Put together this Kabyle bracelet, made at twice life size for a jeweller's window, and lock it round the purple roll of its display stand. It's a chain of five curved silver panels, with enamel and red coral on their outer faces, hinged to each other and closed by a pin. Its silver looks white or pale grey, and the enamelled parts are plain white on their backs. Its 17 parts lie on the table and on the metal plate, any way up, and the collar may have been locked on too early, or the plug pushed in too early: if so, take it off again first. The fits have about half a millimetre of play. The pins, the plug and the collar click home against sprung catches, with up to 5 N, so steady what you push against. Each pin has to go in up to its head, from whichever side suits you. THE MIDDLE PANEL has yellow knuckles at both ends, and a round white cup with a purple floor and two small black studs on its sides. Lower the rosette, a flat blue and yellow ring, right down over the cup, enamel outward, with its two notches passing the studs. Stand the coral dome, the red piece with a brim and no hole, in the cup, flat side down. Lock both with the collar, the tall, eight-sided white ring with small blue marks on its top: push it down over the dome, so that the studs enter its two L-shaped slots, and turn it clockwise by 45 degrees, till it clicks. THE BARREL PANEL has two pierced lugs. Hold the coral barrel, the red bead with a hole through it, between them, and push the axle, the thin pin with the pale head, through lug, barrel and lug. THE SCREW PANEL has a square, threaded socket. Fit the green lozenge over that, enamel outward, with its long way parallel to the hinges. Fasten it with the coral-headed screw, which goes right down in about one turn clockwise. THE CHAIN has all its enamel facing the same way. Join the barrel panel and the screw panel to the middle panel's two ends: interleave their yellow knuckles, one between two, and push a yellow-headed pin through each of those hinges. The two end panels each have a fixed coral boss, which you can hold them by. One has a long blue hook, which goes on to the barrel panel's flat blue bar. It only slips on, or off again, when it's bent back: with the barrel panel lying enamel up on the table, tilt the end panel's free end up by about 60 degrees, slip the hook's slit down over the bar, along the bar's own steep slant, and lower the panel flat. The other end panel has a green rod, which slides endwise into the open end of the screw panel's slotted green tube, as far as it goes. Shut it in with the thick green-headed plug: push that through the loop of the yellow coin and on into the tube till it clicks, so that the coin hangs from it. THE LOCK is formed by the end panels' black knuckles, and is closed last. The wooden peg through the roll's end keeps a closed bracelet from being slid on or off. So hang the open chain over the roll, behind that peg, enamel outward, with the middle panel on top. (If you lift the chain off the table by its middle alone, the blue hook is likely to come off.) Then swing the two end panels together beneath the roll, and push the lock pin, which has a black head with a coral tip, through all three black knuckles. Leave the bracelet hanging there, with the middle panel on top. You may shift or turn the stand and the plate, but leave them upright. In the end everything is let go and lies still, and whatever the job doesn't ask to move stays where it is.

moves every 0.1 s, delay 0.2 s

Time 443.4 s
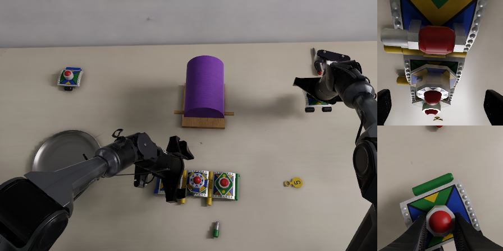C565 R588700368515594532593498463026 L495703310549587499503500600094

hold
R487498493499495500490 L502498498500504500460
R474495487499489500490 L505496496501507501460
R465495482498486500490 L507494495501509501460
R460497478498484500490 L509492497501509501460
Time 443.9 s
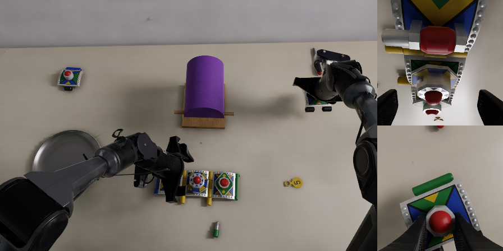C565 R585699367514594532594498467026 L495703309549587497505501600061

R460498476498484501490 L510491496501510500460
R464498477499484501490 L510492495501510500467
R465498477500484501490 L510493495501510501484
R465498475500483500490 L510494496501510502500
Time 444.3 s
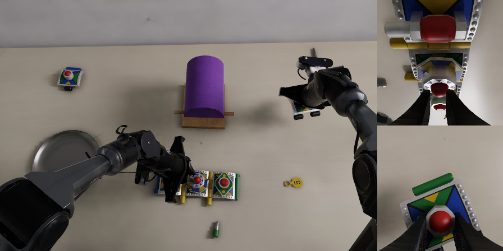C565 R573696360507595532599498484026 L497701308548588493514500599000

R467499475500484500490 L509495497501510502500
R467499473499484500490 L509497497501510502500
R468499471500484500490 L510498498500510502500
R470500472500485501490 L510499498500509502500
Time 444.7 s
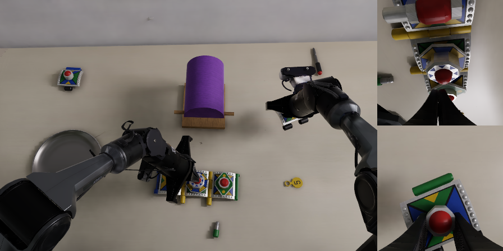C565 R562694352501595532600498502026 L499698307545589490525498597000

R472501470500484501490 L512500501500509502500
R472501468500483501490 L515502503501508503500
R475502470500485500490 L515503504501507502500
R475503468500484500490 L516504504501507502500
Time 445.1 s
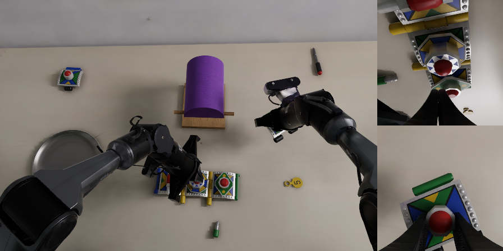C565 R553693342495595531598499520026 L503698307543589486534498594000

R476503466500484500490 L517505505500507502500
R479503468500485500490 L516505505500507502500
R480504466500484500490 L516506505500506503500
R481505463500483500490 L517508506501506503500
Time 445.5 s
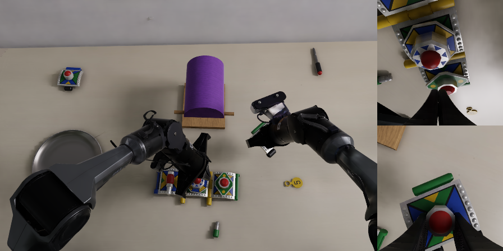C565 R545693331489595530593499537026 L507699308540590484540498592000

R483505466500485500490 L516508506501505502500
R485506464500484500490 L517509506501505502500
R486506462501484501490 L518509506500505502500
R488506465501485501490 L516508505500505502500
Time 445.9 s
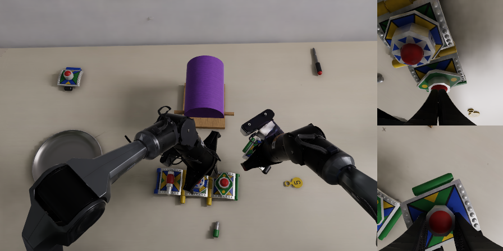C565 R539693320484595527585499553026 L512701310537591483545498589000

R489508464501484500490 L516509504500505502500
R490508462501483500490 L517510504501505503500
R493508466500485500490 L515509504501504503500
R495509464500485500490 L515510503501504503500
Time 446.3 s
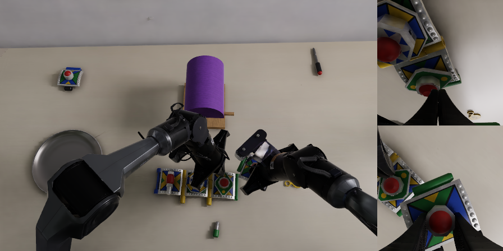C565 R536694308479595525573498568026 L517703312534592482550499587000

R496510465501486500490 L515511503501504502500
R497510466501486500490 L515510503501505502500
R498508477500491500490 L510508502501503501500
R499507482500492501490 L509507501501503501500
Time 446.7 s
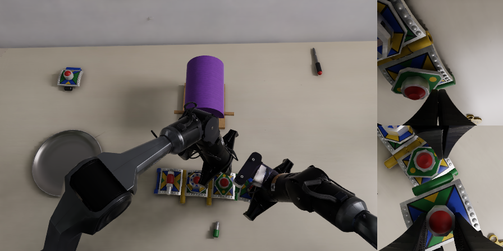C565 R534695296475594522561498579026 L521706313531593482553499585000

R500507484500493501490 L508506501
R501508483500493500490 L509506501500502501500
R501508485500494500490 L508506501500502502500
R501507487500495500490 L507505500
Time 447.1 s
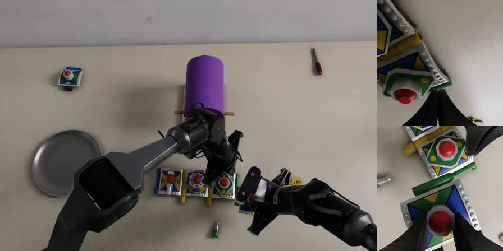C565 R534696291472594520553498585026 L523707314530594482555499583000

R500506489500496500490 L506505500
R500506490500496500490 L506505500501502501500
R501506490500496500490 L506505500
R501506490500496500490 L506505501
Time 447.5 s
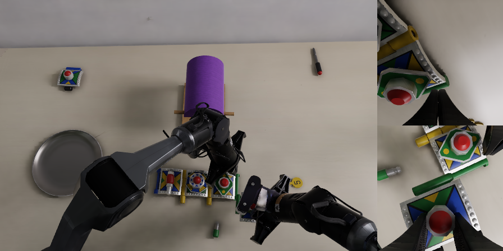C565 R534697288471594518549498587026 L525708314529594482556499583000

R501506493 L505504500
R501505496 L504503500
R500504498 L503502500
R500504498 L503502500
